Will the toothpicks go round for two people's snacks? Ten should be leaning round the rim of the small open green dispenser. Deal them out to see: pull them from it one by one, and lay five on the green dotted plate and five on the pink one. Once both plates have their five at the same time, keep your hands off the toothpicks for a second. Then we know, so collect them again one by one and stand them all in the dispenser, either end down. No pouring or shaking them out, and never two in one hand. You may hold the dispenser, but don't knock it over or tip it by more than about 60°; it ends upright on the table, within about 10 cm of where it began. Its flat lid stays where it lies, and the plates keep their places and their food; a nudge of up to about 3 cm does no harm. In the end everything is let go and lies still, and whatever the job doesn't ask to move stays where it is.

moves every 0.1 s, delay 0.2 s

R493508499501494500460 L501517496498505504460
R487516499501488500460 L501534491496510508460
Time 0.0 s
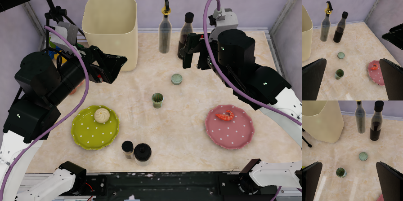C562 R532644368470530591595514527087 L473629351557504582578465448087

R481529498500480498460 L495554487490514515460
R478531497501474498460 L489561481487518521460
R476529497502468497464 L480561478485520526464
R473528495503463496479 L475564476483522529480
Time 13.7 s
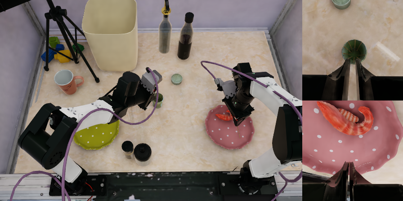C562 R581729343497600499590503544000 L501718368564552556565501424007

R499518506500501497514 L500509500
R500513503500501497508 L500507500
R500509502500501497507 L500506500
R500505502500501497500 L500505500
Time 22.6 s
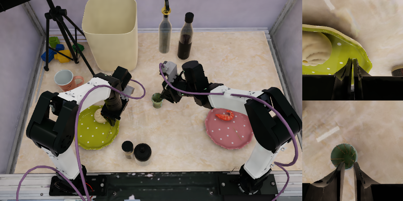C562 R508720372424554537549510586013 L460732345499600504591502459001

R502503499 L497508487494501501500
R502503499 L497507487494501501500
R502503499 L497506487494501501500
R501502499 L497506487494501501500
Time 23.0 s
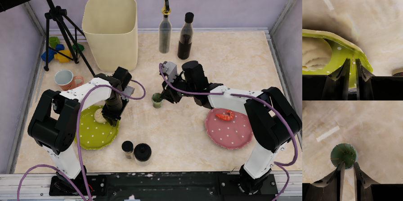C562 R509720372424554537549510586013 L460733345499600504591502459007

L497506487494501501500
L497506488495501501500
L498503491496501501500
L499501495
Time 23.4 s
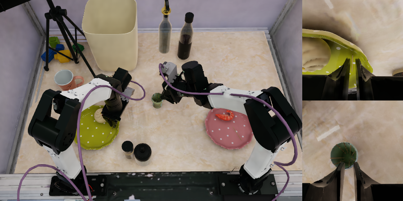C562 R509721372425555536549511586013 L459734344499600501591502459007

L500499497
L500499498
L500499498
hold
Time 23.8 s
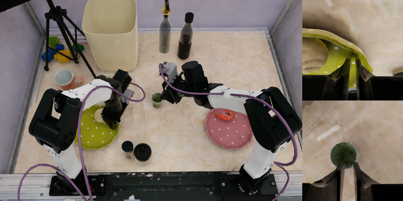C562 R509721372425555536549511586013 L459735343498600499591501459007

hold
hold
hold
L500499502
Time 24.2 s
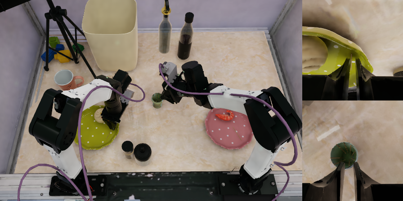C562 R509721372425555536549511586013 L459735342498600499591501459007

L500499502
L500499502
L500499502
L501499502
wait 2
L500499502
L500499502
R500500500500500500488 L500499502
R500500500500500500488
R500500500500500500493
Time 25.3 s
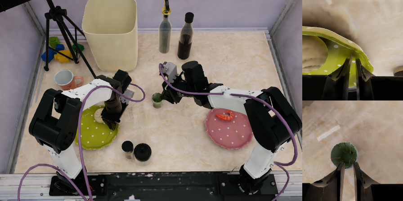C562 R509721372425555536549511586008 L459735342498600499591501458007

hold
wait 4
L503483500501502499500
L506467500502504498500
R500493501502500501500 L519454512510509493500
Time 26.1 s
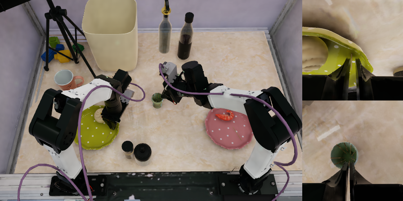C562 R509721372425555536549511586001 L459734343498600499591501458007

R500486502504500502500 L530448522519512487500
R498479498501501501500 L544448530526517481507
R497471494499501499500 L552452534529520477507
R498458495 L561455540532522472505
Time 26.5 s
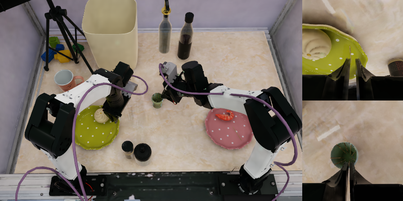C562 R509721372425555536549511586001 L463724347504600508588501452007

R497446497 L567454545534523468500
R503446497502502499500 L569456547535524464500
R509453495502503497500 L569459545535524463500
R521469488500506493500 L564470538531523464500
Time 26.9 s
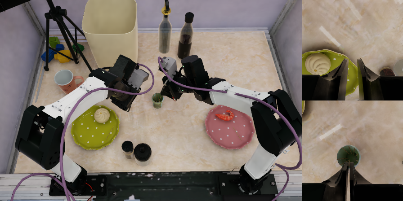C562 R508710372425555536549512586001 L479712358532589532575496434013

R531479484498508491500 L559477533528522465500
R543487480497510488500 L549482529523519469500
R552491477496512486500 L542487526519516472500
R561498473494514484500 L530493521514511479500
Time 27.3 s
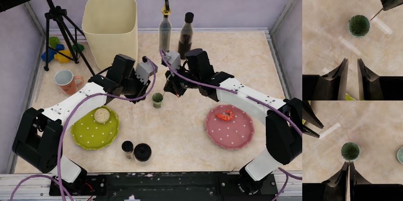C562 R513702368429560538553511584001 L494709366562567540560493420013

R570507470492516482500 L522497515510508484500
R575515467490517481500 L514502509508505489500
R577519465489517481500 L509508507506503492500
R578521464488517482500 L505514503504502495500
